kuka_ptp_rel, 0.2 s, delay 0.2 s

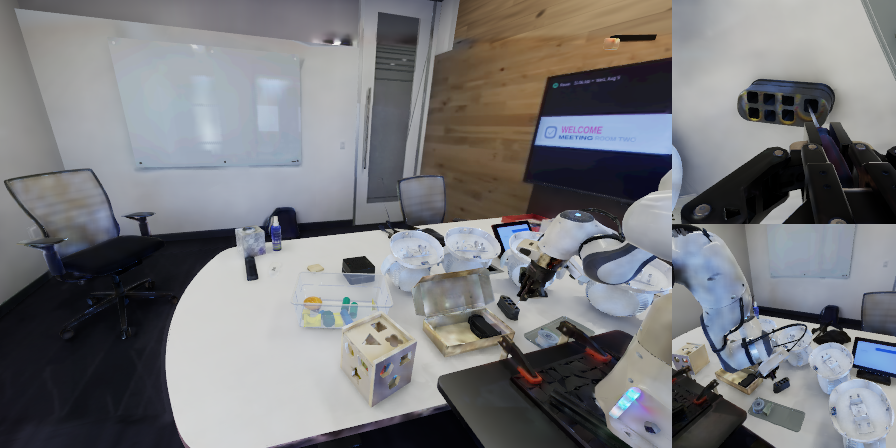R joints -86 49 40 -131 -108 162 -22, 421 -246 107, 27 -8 -96, -89 37 -28, 14. Camera -150 634 655, 89 -29 -35, -29 -96 3

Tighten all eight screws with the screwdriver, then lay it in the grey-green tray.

PTP_REL {A1 -4.49, A2 -7.80, A3 6.00, A4 -5.15, A5 12.47, A6 3.01, A7 -8.94}
GRIP(0.0)
